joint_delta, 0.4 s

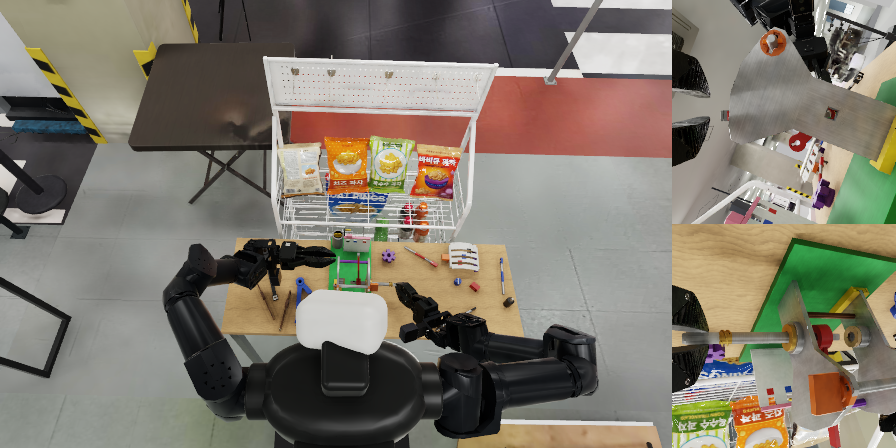R joints 135 -101 -78 -126 10 22 -26, 386 -202 76, 77 47 -43, 50 -3 87, 11. L joints -82 35 -140 -74 -65 39 67, 443 23 184, -5 -100 2, 94 -6 -34, 22. Camera -112 20 1347, 50 -1 -86, 0 -100 1

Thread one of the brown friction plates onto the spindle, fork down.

R499505500502501496499489 L508514503480517493508501
